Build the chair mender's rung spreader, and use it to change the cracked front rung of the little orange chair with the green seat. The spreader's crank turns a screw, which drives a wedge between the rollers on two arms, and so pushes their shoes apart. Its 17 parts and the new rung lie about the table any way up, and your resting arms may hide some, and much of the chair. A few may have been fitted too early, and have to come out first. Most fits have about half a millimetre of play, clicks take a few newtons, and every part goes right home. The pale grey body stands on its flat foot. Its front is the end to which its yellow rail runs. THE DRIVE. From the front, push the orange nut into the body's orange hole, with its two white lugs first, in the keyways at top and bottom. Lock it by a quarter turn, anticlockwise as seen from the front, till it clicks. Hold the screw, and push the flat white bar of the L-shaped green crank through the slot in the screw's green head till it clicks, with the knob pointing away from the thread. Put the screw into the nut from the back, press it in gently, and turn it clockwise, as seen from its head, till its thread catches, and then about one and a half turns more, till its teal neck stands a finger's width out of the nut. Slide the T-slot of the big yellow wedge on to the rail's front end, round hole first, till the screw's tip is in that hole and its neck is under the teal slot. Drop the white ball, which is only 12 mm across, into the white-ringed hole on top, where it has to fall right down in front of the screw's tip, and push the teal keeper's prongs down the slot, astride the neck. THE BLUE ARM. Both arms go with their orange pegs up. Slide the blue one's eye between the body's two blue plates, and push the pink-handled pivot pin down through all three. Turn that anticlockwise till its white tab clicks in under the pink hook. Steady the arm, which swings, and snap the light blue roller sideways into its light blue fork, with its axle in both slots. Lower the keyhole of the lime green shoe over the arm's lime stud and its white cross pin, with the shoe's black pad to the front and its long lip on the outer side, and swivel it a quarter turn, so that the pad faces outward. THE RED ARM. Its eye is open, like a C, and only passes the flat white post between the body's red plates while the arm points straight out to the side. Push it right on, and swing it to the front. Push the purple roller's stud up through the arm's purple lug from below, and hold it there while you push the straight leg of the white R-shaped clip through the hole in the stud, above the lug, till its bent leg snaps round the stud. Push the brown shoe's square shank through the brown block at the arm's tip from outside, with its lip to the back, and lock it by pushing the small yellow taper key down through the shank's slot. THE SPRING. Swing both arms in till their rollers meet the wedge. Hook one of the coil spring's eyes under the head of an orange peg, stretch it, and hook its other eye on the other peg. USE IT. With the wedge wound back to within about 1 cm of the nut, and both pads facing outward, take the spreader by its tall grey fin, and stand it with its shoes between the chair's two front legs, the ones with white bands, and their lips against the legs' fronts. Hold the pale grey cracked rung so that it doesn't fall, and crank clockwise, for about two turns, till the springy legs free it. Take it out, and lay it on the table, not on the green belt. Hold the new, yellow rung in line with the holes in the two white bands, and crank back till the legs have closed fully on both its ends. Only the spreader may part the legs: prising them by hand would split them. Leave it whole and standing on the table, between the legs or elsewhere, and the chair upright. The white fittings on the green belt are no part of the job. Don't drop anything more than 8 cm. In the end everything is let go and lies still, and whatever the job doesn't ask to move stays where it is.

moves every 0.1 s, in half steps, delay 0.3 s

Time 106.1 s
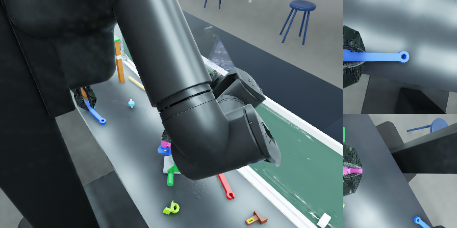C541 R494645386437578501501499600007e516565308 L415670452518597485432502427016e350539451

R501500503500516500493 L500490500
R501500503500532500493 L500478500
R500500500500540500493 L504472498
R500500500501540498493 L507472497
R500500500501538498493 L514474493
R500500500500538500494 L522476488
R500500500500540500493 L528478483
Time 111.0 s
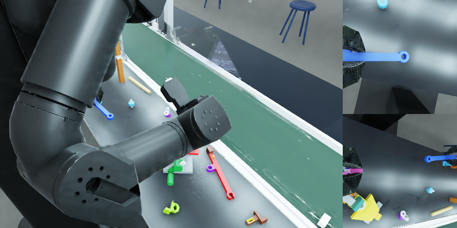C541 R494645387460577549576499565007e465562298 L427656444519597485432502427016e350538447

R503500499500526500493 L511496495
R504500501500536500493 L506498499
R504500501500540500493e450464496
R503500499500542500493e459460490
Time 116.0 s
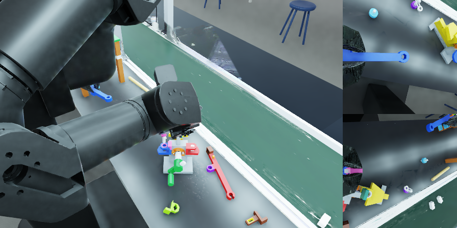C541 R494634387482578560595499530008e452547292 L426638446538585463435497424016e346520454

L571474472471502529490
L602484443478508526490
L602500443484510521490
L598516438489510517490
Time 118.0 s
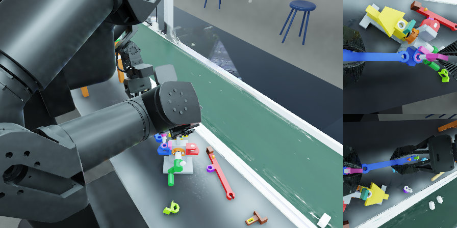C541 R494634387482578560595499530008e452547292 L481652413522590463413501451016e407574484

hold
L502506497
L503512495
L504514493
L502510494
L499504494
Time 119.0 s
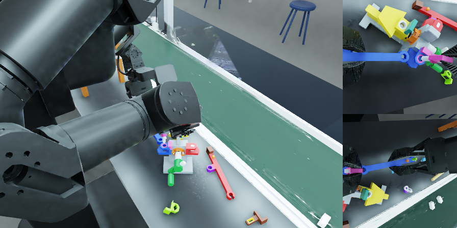C541 R494634387482578560595499530008e452547292 L481655412522591464413501450016e408575483

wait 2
L502500497
L504498493
L504498491
L505500492
L505500492
L507500493
L505500492
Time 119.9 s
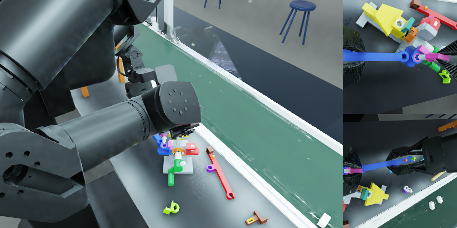C541 R494634387482578560595499530008e452547292 L482655410522590463413501450016e409576482

L505500492
L505500492
L507500493
L507500493
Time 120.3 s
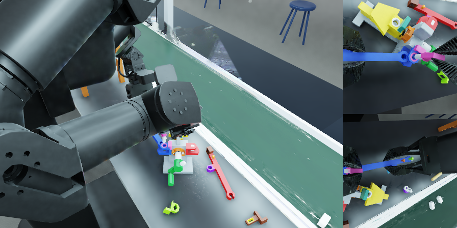C541 R494634387482578560595499530008e452547292 L483655408522590463413501450016e411577481

L505500492
L505500492
L505500492
L507500493
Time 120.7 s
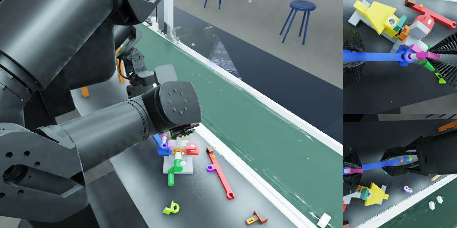C541 R494634387482578560595499530008e452547292 L484655406522590463413501450016e412578479

L507500493
L504500498
hold
hold
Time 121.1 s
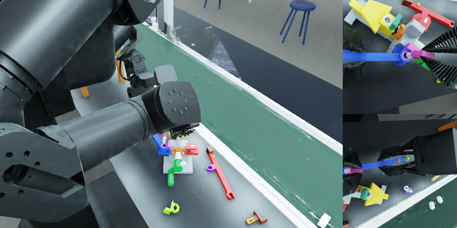C541 R494634387482578560595499530008e453547292 L485655404522590463413501451016e413579477

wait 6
R501506498
R499512497 L501500503501500503490
R501516496
R499510497
hold
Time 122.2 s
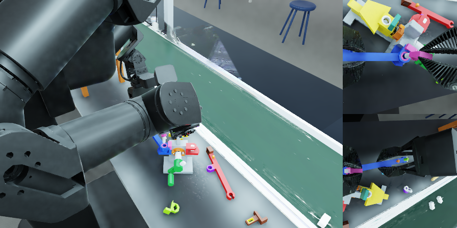C541 R494634387482578560595499530008e453547292 L485655404521591463413501451016e414579477

hold
hold
hold
hold
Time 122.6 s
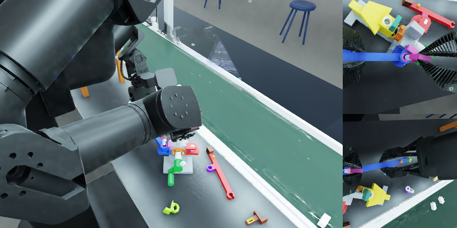C541 R494636387482578560595499530008e453547292 L485655404521591464413500450016e414579477

hold
R500506500
R500512500
R500512500
R502512501
R500514500
R500512500
R500512500
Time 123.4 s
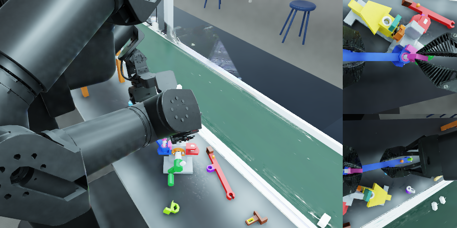C541 R494638387482578560595499530008e453548292 L485655404521591464413500450016e415580477

R500514500
R500514500
R500514500
R500514500
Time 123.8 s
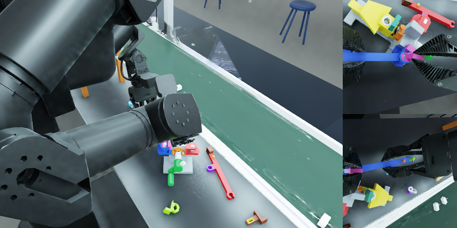C541 R494640387482578560595499530008e454549292 L485655404521591464413500451016e415580477

R500512500
R500512500
R500514500
R500514500
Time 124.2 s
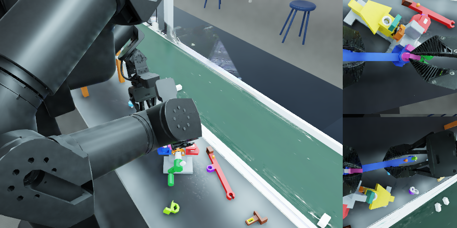C541 R494643387482578560595499530008e455550293 L485655404521591464413500451016e415580477

R500508500
R500500500
hold
R500498500
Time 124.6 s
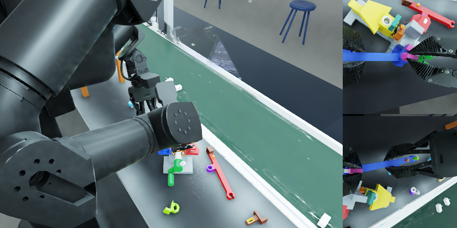C541 R494645387482578560595499531007e455551293 L485655404521591464413500451016e415580477

R500500500
R501500498
hold
R498500499500484500494
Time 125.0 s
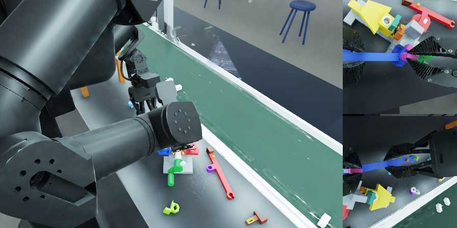C541 R494645387482578560595499530007e455551293 L485655404521591464413500451016e415580477

R498500499500468500494
R499500497500462500494
R499500497500462500493
R501500498500462500493
R501502498500462500493
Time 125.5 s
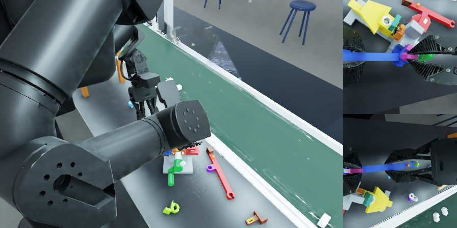C541 R494645387474578557590499543007e462553292 L485655404521591464413500451016e415580477

R500502500500460500493
R500500500500460500493
R500500500501462498493
R500500500501462498493
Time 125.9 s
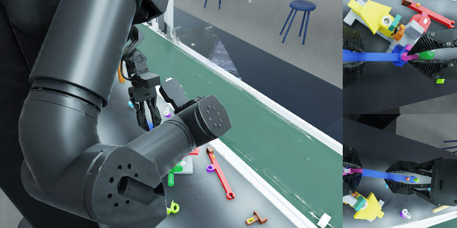C541 R494645386460578548576499565008e476557291 L485655404521591464413500451016e415580477

R500500500500462500493
R501500498500462500493
R501500498500462500493
R500500500500462500493
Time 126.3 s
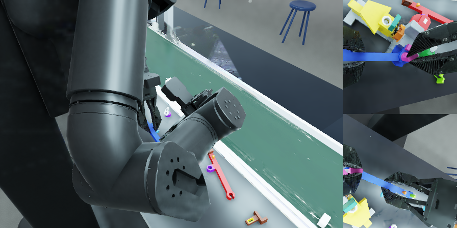C541 R494645386449578536556498583007e488561294 L485655404521591464413500451016e415580477

R500500500500462500493
R500500500500462500493
R500500500500462500493
R501500498500462500493
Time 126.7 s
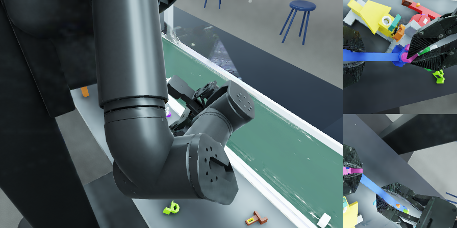C541 R494645386442578523535498594007e498565299 L485655404521591464413500451016e415580477

R503500499498462499493e556508539
R502500501498462499493e562502541
R503500499500478500493
R502498501500494500493
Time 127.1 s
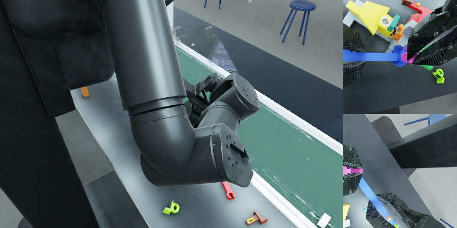C541 R494645385438578505505498600007e506569307 L485655404520591463413500451016e415580477

hold
hold
hold
hold
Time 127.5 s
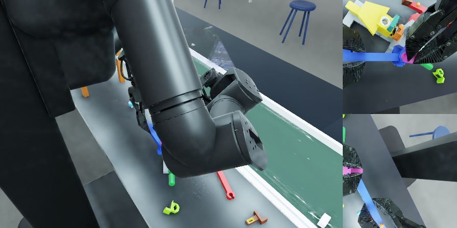C541 R494645385438578496493499600007e513569312 L485655404520591463413500451016e415580477

R500500500500484500493
R501500498500468500493
R502500501500462500493e546504550
R502500501500462500493e552498548
R504500501500462500493
R503500502500462500492
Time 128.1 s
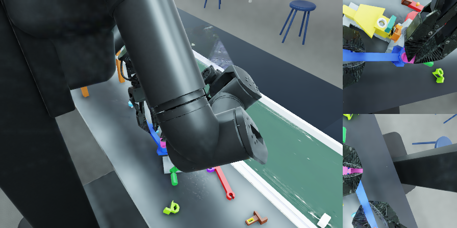C541 R494645385439578488479499598008e516570316 L485655404520591463413500451016e415580477

R502500501500462500492
R501500503500462500492e540492555
R501500503500462500492e545486556
R504500501501460498492
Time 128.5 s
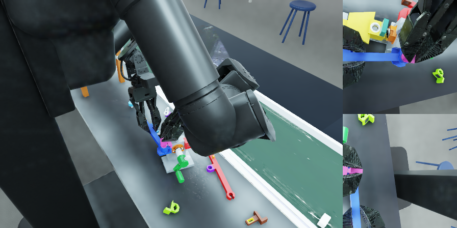C541 R494645385444578472454499589008e523571326 L485655404521591463413500451016e415580477

R502500501501460498491
R502500501500460500490e538482563
R502500501500460500489e537478567
R503500502498462499488
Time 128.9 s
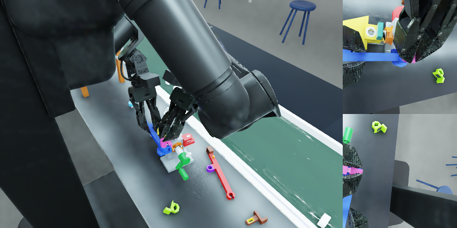C541 R494645384452578460435499576010e528570335 L485655404520591463413500451016e415580477

R503498502498462499487
R502498501500460500486
R502500501501460498485
R501500503500460500484
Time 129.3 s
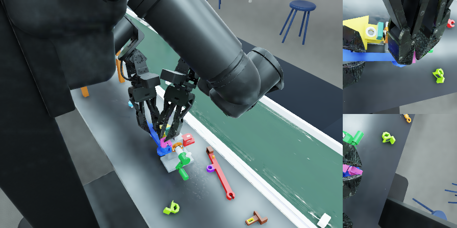C541 R494645384465578448417499556015e534567347 L485655404520591463413500451016e415580477

R502498504500460500483e508480568
R502498504500476500490
R501498506500492500490
R499500504
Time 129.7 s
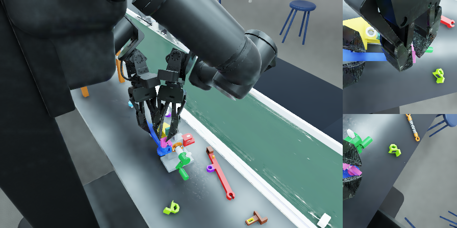C541 R495645384482578440404499528019e536564360 L485655404520591463413500451016e415580477

R499500504
R499500504
R499500504
hold
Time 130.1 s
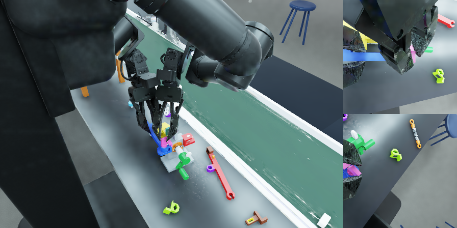C541 R495645384486578439402499521019e537563365 L485655404520591463413500451016e415580477

hold
R499500504503496499490
R498500506503492499490
R498498506503494499490
R498498506e509486515
R498498506e508486513
R499498504
R498500506
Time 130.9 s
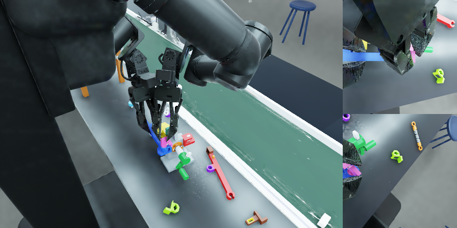C541 R495645384488578439402500518019e537563365 L485655404520591463413500451016e415580477

R498500506
R498498506
R497498505
R497500505e513480520
R499500504e522458539
R499498504e525448550
R499498504e518450550
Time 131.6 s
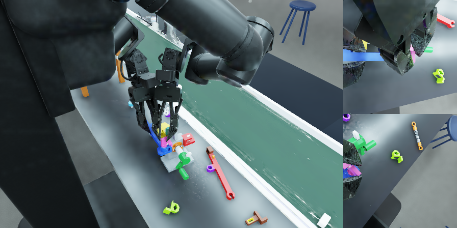C541 R495645384488578439402500518019e538560367 L485655404520591464413500451016e415580477

R499498504
R499498504
R499498504
R498498503
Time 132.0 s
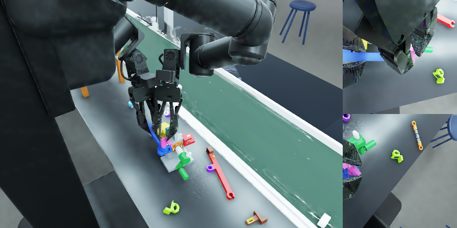C541 R495645384488578439402500518019e542552374 L485655404520591464413500451016e415580477

R498498503
R498500503
R498500503
hold
